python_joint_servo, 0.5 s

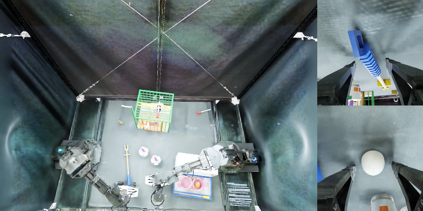R joints 18 33 -8 -1 64 -71, -146 -11 15, 1 -1 -100, 1 100 -1, 58. L joints -42 20 19 21 67 40, -162 171 21, 42 -4 -91, 7 100 -1, 50. Camera -216 10 1234, 44 -1 -90, 1 -100 2
right.servo_j([0.311, 0.582, -0.132, -0.011, 1.110, -1.233])
right.gripper.move(0.058)
left.servo_j([-0.738, 0.358, 0.334, 0.364, 1.161, 0.691])
left.gripper.move(0.050)

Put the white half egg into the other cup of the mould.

right.servo_j([0.311, 0.585, -0.132, -0.011, 1.111, -1.232])
right.gripper.move(0.048)
